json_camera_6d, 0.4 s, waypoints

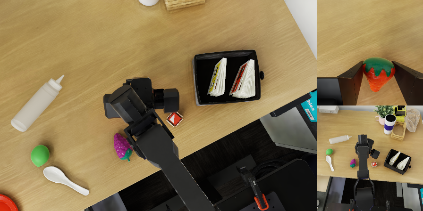R -51 -41 817, -12 -52 85, 99 -9 9, 41. Camera 858, 0 -5 -100
{"arm": {"position": [-0.051, -0.041, 0.817], "rotation": [-0.030, -0.852, -0.523, 0.992, -0.089, 0.089], "gripper": 0.041}}

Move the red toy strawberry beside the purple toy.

{"arm": {"position": [-0.107, 0.029, 0.779], "rotation": [-0.153, -0.837, -0.525, 0.967, -0.237, 0.097], "gripper": 0.000}}
